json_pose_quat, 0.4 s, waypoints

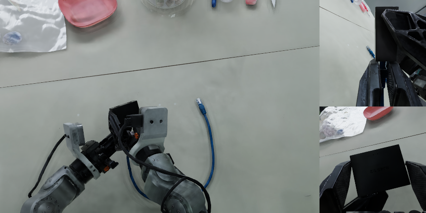R 384 -6 103, 89 33 -30, 19 -89 -42, 63. L 356 0 83, 66 -75 -5, -44 -45 78, 7. Camera 94 -49 746, 42 -3 -91, -8 -100 0
{"right": {"position": [0.384, -0.006, 0.103], "rotation": [0.232, -0.806, 0.041, -0.544], "gripper": 0.063}, "left": {"position": [0.356, 0.000, 0.083], "rotation": [0.525, 0.726, 0.017, 0.444], "gripper": 0.007}}

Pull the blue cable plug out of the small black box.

{"right": {"position": [0.384, -0.005, 0.103], "rotation": [0.236, -0.805, 0.039, -0.543], "gripper": 0.023}, "left": {"position": [0.346, -0.001, 0.074], "rotation": [0.522, 0.735, 0.010, 0.432], "gripper": 0.000}}
